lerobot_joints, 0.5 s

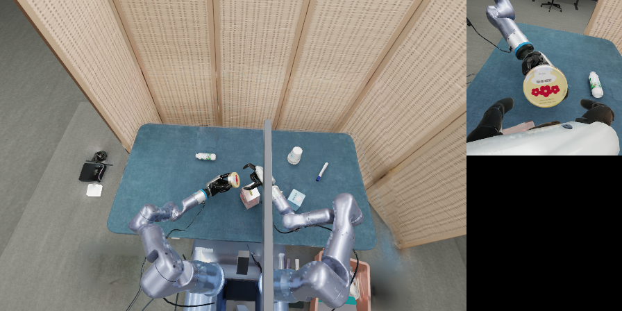R joints 61 -84 16 -106 -33 64 -6, 430 1 207, -2 86 -51, 98 10 14, 90, tips -2 79 136, -9 154 141, -21 78 98, -34 85 78, -49 82 68. L joints -45 -99 -5 -56 102 53 -123, 426 65 172, 2 -87 49, 86 -24 -46, 73, tips -11 79 134, 0 142 143, 12 80 93, 28 85 80, 45 83 72. Camera -24 42 1208, 50 2 -87, 7 -100 2
{"right_j1.pos": 60.9, "right_j2.pos": -83.9, "right_j3.pos": 15.6, "right_j4.pos": -106.3, "right_j5.pos": -33.1, "right_j6.pos": 63.7, "right_j7.pos": -6.2, "right_grip.pos": 92, "right_thumb_x.pos": -1.8, "right_thumb_y.pos": 79.1, "right_thumb_z.pos": 135.8, "right_index_x.pos": -9.0, "right_index_y.pos": 154.0, "right_index_z.pos": 141.2, "right_middle_x.pos": -20.9, "right_middle_y.pos": 77.5, "right_middle_z.pos": 98.4, "right_ring_x.pos": -33.8, "right_ring_y.pos": 85.0, "right_ring_z.pos": 78.0, "right_little_x.pos": -49.4, "right_little_y.pos": 82.0, "right_little_z.pos": 68.4, "left_j1.pos": -45.1, "left_j2.pos": -98.7, "left_j3.pos": -4.7, "left_j4.pos": -55.8, "left_j5.pos": 101.6, "left_j6.pos": 53.3, "left_j7.pos": -123.4, "left_grip.pos": 76, "left_thumb_x.pos": -11.2, "left_thumb_y.pos": 79.1, "left_thumb_z.pos": 134.4, "left_index_x.pos": -0.2, "left_index_y.pos": 141.5, "left_index_z.pos": 142.7, "left_middle_x.pos": 12.1, "left_middle_y.pos": 80.2, "left_middle_z.pos": 92.9, "left_ring_x.pos": 27.9, "left_ring_y.pos": 85.4, "left_ring_z.pos": 79.9, "left_little_x.pos": 44.6, "left_little_y.pos": 82.9, "left_little_z.pos": 71.6}

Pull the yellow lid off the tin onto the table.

{"right_j1.pos": 61.0, "right_j2.pos": -86.1, "right_j3.pos": 15.8, "right_j4.pos": -104.2, "right_j5.pos": -34.0, "right_j6.pos": 63.6, "right_j7.pos": -5.9, "right_grip.pos": 98, "right_thumb_x.pos": -1.8, "right_thumb_y.pos": 79.1, "right_thumb_z.pos": 135.7, "right_index_x.pos": -9.0, "right_index_y.pos": 153.8, "right_index_z.pos": 141.2, "right_middle_x.pos": -20.9, "right_middle_y.pos": 77.5, "right_middle_z.pos": 98.4, "right_ring_x.pos": -33.8, "right_ring_y.pos": 85.0, "right_ring_z.pos": 78.0, "right_little_x.pos": -49.4, "right_little_y.pos": 82.0, "right_little_z.pos": 68.4, "left_j1.pos": -45.4, "left_j2.pos": -99.1, "left_j3.pos": -4.7, "left_j4.pos": -55.6, "left_j5.pos": 101.6, "left_j6.pos": 53.4, "left_j7.pos": -124.0, "left_grip.pos": 55, "left_thumb_x.pos": -11.1, "left_thumb_y.pos": 78.7, "left_thumb_z.pos": 134.8, "left_index_x.pos": -0.2, "left_index_y.pos": 141.4, "left_index_z.pos": 142.7, "left_middle_x.pos": 12.1, "left_middle_y.pos": 80.2, "left_middle_z.pos": 92.9, "left_ring_x.pos": 27.9, "left_ring_y.pos": 85.4, "left_ring_z.pos": 79.9, "left_little_x.pos": 44.6, "left_little_y.pos": 82.9, "left_little_z.pos": 71.6}
